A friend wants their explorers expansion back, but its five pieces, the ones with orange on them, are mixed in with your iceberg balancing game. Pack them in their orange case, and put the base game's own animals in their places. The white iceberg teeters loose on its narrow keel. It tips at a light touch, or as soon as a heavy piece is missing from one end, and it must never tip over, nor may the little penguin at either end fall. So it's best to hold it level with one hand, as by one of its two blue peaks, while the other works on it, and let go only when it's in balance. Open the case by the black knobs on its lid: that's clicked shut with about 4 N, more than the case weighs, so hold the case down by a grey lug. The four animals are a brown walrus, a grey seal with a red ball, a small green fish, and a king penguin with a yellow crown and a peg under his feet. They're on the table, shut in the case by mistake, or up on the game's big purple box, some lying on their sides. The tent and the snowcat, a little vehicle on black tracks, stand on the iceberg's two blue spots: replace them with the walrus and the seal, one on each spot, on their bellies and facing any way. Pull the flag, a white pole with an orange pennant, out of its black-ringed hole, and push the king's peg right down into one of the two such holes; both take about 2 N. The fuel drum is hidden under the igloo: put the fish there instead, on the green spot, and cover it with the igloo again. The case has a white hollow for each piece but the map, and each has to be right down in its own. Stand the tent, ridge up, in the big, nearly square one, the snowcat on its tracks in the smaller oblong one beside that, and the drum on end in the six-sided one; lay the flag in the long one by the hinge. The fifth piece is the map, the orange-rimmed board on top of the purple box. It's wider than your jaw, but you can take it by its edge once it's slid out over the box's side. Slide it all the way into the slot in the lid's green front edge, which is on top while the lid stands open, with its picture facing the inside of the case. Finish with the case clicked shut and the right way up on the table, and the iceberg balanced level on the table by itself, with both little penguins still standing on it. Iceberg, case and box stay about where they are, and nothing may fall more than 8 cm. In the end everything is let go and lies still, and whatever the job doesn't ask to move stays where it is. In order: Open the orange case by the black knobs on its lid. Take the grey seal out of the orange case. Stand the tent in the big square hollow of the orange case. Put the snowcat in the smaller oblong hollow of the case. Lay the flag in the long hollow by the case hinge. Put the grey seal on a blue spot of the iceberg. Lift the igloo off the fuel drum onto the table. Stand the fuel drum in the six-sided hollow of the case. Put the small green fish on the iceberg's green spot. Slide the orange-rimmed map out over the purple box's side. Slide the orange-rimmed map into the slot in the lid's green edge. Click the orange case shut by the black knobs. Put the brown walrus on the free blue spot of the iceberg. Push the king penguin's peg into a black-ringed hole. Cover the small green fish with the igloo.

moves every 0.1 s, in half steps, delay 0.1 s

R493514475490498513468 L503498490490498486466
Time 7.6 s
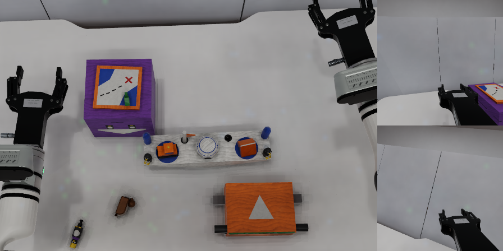C572 R564685371479501598594473521063e595650252 L439706343501511599600505498062e450650238

R487528450482496528468 L504496482479496473466
R491534436477496533479 L506478483477496465477e450376616
R491534436476496531495 L510468483475496462495e462382590
R488534438476494531500 L513474482475496464500
R488534438474494531500 L512482484476496468500
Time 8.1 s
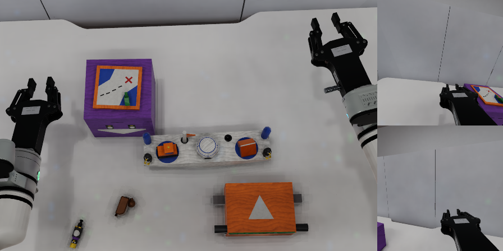C572 R560692358473511596596499527031e603653241 L441707338504529596598481502029e442631255

R490534440474496529500 L511488481476496470500
R490530440474496531500 L511490481476498470500
R490530442472496528500 L513490482476498470500
R491530444472496526500 L513492480474498472500
R491528446472496528500e533488478 L515492480473500474500
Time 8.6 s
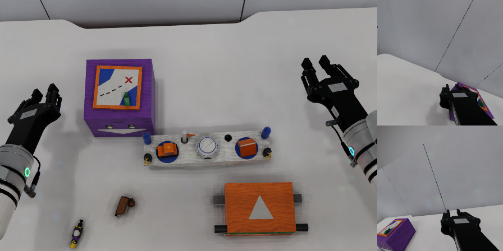C572 R556700343465526590591531527031e611654230 L444704332512548587589456513029e437613262

R491528446472496526500 L515490480473500474500
R495524451470498524500 L519490478473498474500
R494524453470500524500 L521492479473498474500
R496520457470502526500 L527492477471500474500
R495520459470502524500 L530490476471500476500
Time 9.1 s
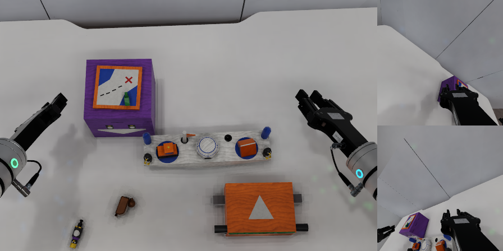C572 R554707331455538581580558516031e617652225 L449703326524564573574439528029e434598263

R497516463470504524500 L540490475471500478500
R499516466468506524500 L548492476471498478500
R498514469469506522500 L560492476472498482500
R498512473471506518500e485508478 L568492477474496486500
R496506481480504513500 L557494484481498489500
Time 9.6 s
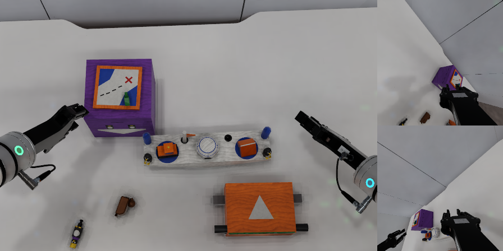C572 R553711322449549571566575495031e616653218 L461702319536575556559436548029e436587263

R498504486485504510500 L554498485485496494500
R502506484482504512500 L560504478480492495500
R500506484480504513500 L578502474479490493500
R501504490487504508500 L550500487488494496500
R501502492487504506500 L547506482486492496500
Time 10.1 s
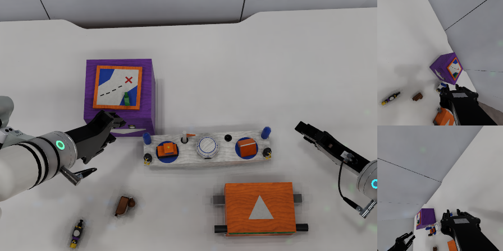C572 R553713318446555564557580479031e616653217 L476702314538581545552441562029e444582266

R500504488481504509500 L554512475482488498500
R502506486478504511500 L573512468480488495500
R501502492487502506500 L547506480488492496500
R503504490485504508500 L540512473485492494500
R502506486478506511500 L547520464479486491500
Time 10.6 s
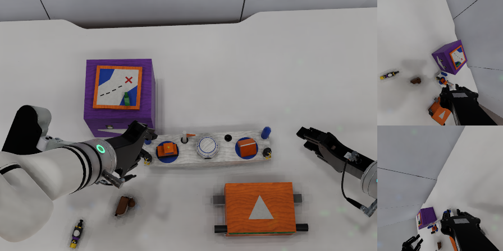C572 R554714315444560557549579465031e617652218 L488704309537585537544449574029e452581268

R504506488479506509500 L551520465481488491500
R504508484477506509500 L546522462477486491500
R505510480470506510500 L547526454474484486500
R504506486479504507500 L529520466481490489500
R506506489479506507500 L523522463479488489500
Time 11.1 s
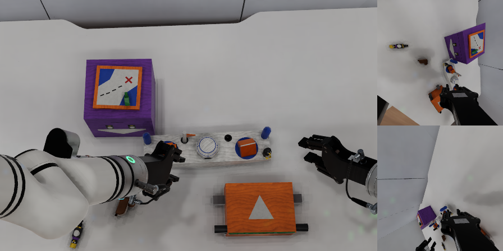C572 R554717310441566547539574445031e619651222 L500710299541588525529461587029e450586268

R505510478468508510500 L528526457474484484500
R507514477464508511500 L530532446470482480500
R507512479464510509500 L521534446470480480500
R507514477464510509500 L522534444469480478500
R505514475466508510500 L524534443467480477500
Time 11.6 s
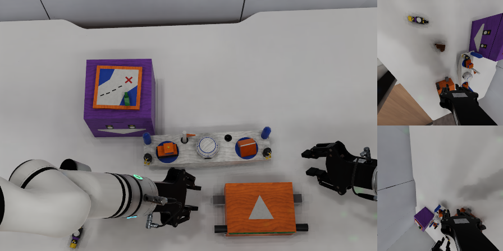C572 R555720304438572531528557423031e621649228 L507716287552584512513478597029e434603262

R507516475464510509500 L522534442467480477500
R507514477467510508500 L521528448470482480500
R504508486479508505500 L513518465480486487500
R504508484477508505500 L504508486491494495500
R503512476469510508500
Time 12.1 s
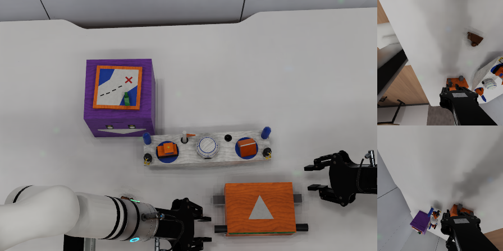C572 R556723298435574517517536408031e621647234 L512722276564577501499499600029e427621252

R505514476467512508500
R505512480471512506500
R502508486477508505500
R499504494488504502500
R499502494490504503500
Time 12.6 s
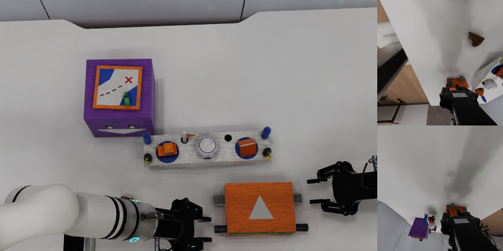C572 R558726293432573505508514401031e619646239 L512722276564577501499500600029e427621251

R497504490487506504500
R500506488485508504500
R498506488483508504500
R497504490487506504500
R497500495494502503500
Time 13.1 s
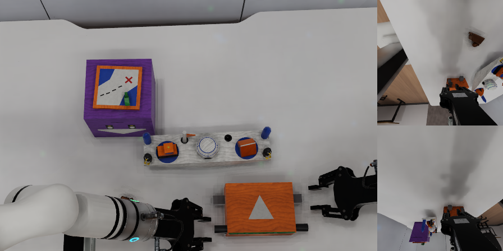C572 R558728290431572500502502400031e618646241 L512722276564577501499500600029e427621251

hold
R496498501
hold
R496498501
hold
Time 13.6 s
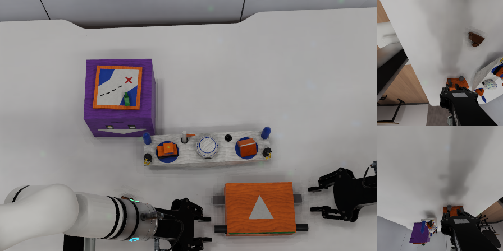C572 R558728290430571499502500400031e617646242 L512722276564577501499500600029e427621251

hold
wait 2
R495508503 L506506503
R493516507 L509514505
R487518508 L516518504
R483518506 L516516502502500498500
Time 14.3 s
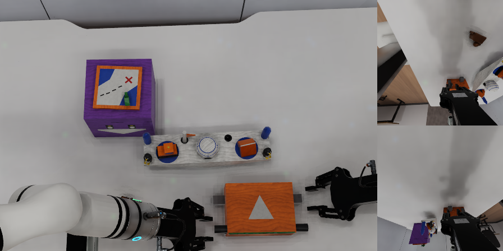C572 R557730291430571499502500400031e616646244 L513724277564577501498500600029e429623252

R484516502 L514514502
R492510501 L506510503
R494508499 L506508503
R494512499 L508508501
R492514499 L510510501
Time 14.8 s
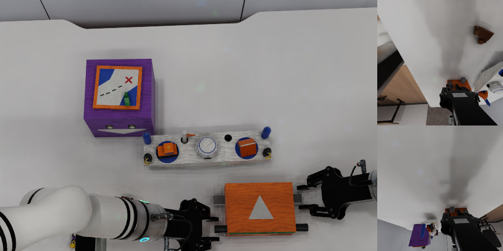C572 R554732291429571499501500400031e613647245 L516727277565576501498500600029e431626251

R492514499 L508512501
R494510499 L506508503
R496508499 L504506503
R500504500502500500470 L502504502500500500472
R500504498502500500470 L502500502500500500472
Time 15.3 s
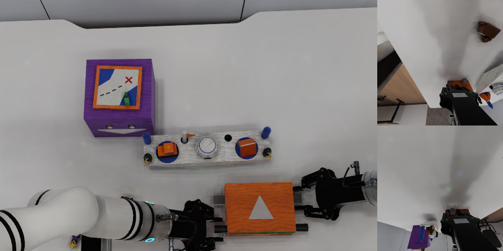C572 R552734291429571499502500400025e611648246 L517729277565576501498500600023e433628252

R502502498500500500482 L500498500500500500484
R502502498498500500485 L500500500500500500489
R502502500498500500485 L500500500500500500489
R502502500500500498485 L500500500500500500489
hold
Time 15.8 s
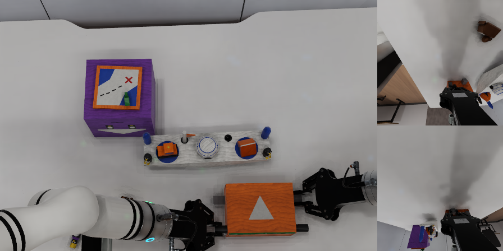C572 R552734291429570499502500400016e611648246 L517729277565576501498500600013e433628252

hold
hold
hold
L500492502
L501484506
L500464516
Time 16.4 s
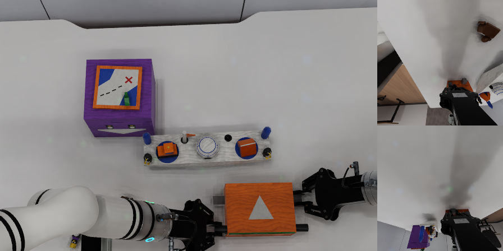C572 R552734291429571499502500400016e611648246 L517728277565576501498500600013e433627252

L500450526
L499448540502502500514
L497454550502502500514
L496462560502500500512
L498470562
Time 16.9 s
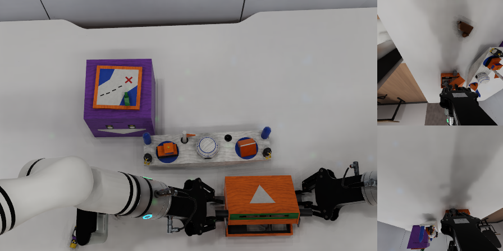C572 R552734291429571499502500400016e611648246 L517718285565576500499500600025e433620256

L498484542
L501492536
L501496534
L500494542
L500496526
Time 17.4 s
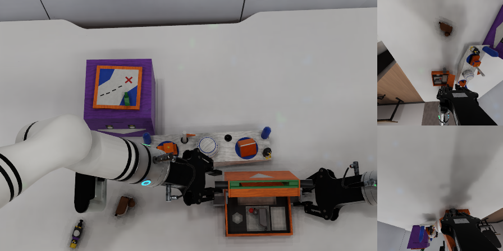C572 R552734291429571499502500400016e611648246 L516715296565576501499499600026e437619260

L501498520
L502500518
L502500518
L502500516
L502500516
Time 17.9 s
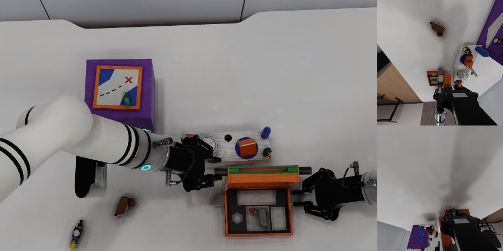C572 R552734291429571499502500400016e611648246 L516715301564576501499499600026e441620261

L502500512
L503500510
L501500510
L501500508
hold
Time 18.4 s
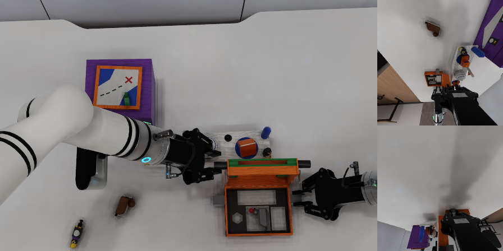C572 R552734291429571499502500400016e611648246 L516715303564576501499499600026e443621262

hold
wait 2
R500500500500500500514
R500500500500500500512
R500500500500500500510
R494494501
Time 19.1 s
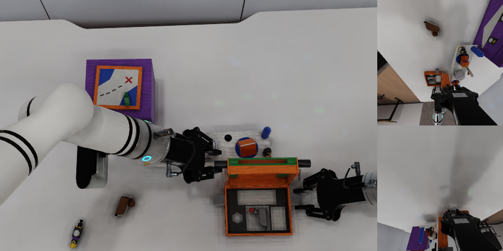C572 R553735291430572499502501400026e611648246 L516715304565576501499499600026e444621262

R494496501
R496496499
R496496499
R496498501 L501494494
L499488490
